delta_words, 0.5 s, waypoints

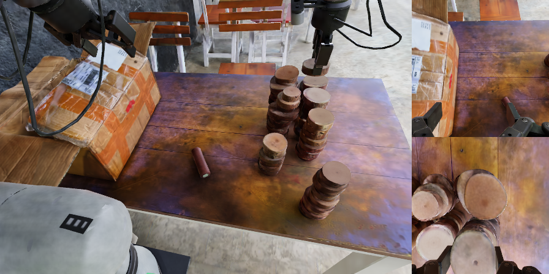R 269 394 574, 1 100 -1, 23 1 97, 59. L -219 231 449, 12 88 45, 98 -2 -22, 88. Camera 617, -8 76 65, 99 11 0

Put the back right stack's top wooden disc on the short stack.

R left 133 down 4 near 180 tipaway 0 close 40
